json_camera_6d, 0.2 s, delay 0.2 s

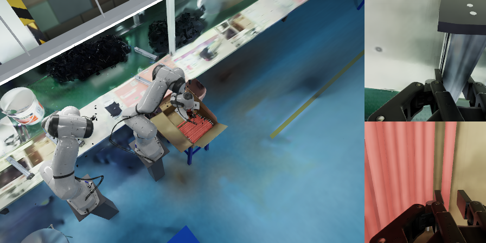R 60 -48 2084, 6 40 91, -66 -67 34, 27. L -822 23 1835, -37 8 93, -69 64 -33, 31. Camera 1675, 1 -46 -89
{"right": {"position": [0.060, -0.048, 2.084], "rotation": [-0.748, 0.623, -0.228, -0.661, -0.671, 0.336], "gripper": 0.027}, "left": {"position": [-0.822, 0.023, 1.835], "rotation": [0.621, 0.762, 0.184, -0.691, 0.643, -0.329], "gripper": 0.031}}

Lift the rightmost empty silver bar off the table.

{"right": {"position": [0.058, -0.042, 2.102], "rotation": [-0.749, 0.621, -0.229, -0.660, -0.673, 0.335], "gripper": 0.028}, "left": {"position": [-0.818, 0.009, 1.806], "rotation": [0.617, 0.767, 0.177, -0.694, 0.636, -0.337], "gripper": 0.000}}
